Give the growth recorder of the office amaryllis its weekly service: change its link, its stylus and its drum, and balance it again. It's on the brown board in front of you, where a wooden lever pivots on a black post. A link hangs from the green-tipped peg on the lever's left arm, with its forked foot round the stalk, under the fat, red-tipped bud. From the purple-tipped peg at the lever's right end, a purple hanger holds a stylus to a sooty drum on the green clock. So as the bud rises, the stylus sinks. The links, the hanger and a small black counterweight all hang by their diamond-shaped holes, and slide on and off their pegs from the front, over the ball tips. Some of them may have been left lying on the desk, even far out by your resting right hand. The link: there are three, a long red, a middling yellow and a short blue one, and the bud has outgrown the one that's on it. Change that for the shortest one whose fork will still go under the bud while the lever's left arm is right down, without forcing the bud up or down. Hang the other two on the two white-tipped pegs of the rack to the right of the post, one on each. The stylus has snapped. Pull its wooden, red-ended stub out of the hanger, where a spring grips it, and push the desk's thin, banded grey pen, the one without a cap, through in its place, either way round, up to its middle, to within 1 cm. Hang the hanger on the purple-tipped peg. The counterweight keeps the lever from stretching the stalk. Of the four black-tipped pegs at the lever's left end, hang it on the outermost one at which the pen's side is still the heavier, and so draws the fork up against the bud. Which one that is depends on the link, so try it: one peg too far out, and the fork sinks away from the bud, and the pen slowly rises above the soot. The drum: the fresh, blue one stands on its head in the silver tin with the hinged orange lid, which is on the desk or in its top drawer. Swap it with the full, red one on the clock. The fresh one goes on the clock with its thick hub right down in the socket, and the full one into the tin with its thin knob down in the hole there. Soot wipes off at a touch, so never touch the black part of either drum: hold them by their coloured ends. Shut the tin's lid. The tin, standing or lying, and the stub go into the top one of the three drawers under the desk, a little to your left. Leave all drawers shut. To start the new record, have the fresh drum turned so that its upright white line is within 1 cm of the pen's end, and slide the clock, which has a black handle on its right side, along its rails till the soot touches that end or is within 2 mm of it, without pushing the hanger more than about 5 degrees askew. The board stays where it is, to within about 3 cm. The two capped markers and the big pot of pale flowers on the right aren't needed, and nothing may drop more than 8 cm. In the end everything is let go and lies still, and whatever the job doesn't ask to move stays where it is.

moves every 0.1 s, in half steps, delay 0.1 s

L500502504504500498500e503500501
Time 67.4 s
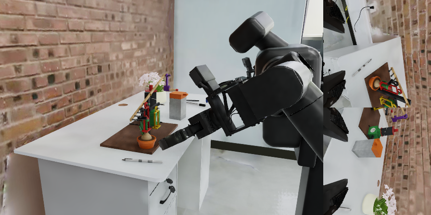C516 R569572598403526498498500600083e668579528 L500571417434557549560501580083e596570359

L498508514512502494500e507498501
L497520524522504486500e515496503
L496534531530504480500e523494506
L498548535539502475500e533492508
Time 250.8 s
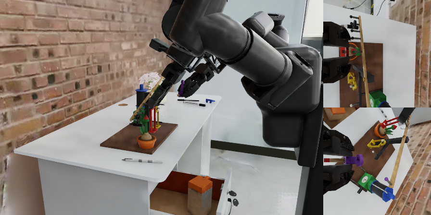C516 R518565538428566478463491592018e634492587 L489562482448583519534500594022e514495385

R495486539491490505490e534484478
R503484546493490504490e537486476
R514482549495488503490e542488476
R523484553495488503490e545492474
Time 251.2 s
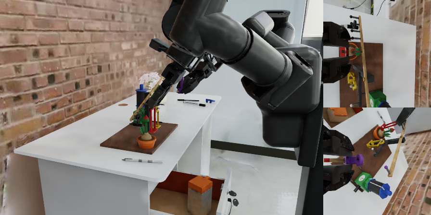C516 R519562545430563467453495588018e641490583 L489562482448583519534500594022e514495385

R533486555495488503490e547496473
R544490554495488503490e546498472
R551492550496490500490e546502472
R555496546496490497490e544506475
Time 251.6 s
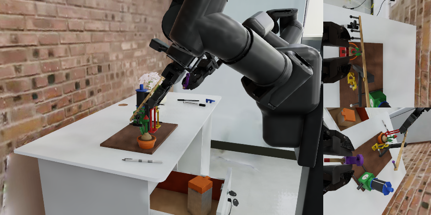C516 R529560554434561457443497582018e650489577 L489562482448583519534500594022e514495385

R554496540497490499490e540508477
R551498534497492499490e534508478
R545502526497494499490e528506481
R535502520497496499490e520506487
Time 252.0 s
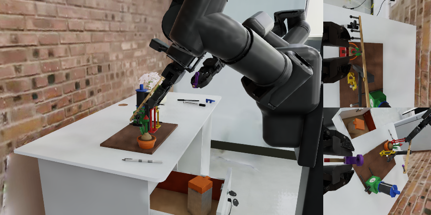C516 R540560560439561451437499578018e657490573 L489562482448583519534500594022e514495385

R522500511e512504492
R505498506e505502497
hold
hold
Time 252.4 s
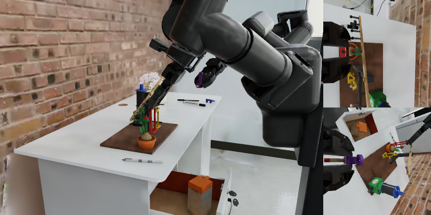C516 R542560561439561450437500577018e659491572 L489562482448583519534500594022e513495387

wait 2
L530504532500506500490e487496531
L595516584498518496490e466496587
L620524593499524494490e463500602
L573518550500514496490e481504555
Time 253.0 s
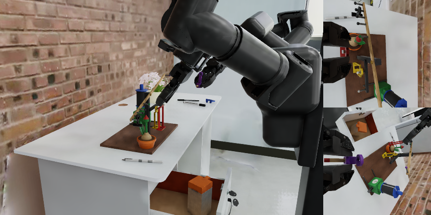C516 R542560562439561450437500577018e659491572 L503564495451584524543500590022e510494395

L519506510
hold
hold
hold
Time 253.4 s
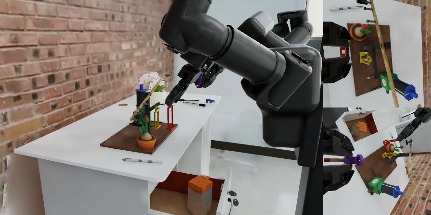C516 R542560562439561450437500577018e659491572 L505565496452584524544500590022e507495404

L494498537504500503490e490506532
L490490607515496508490e474522594
L495488626520494508490e476528609
L507498571510498502490e488518560
L503502519
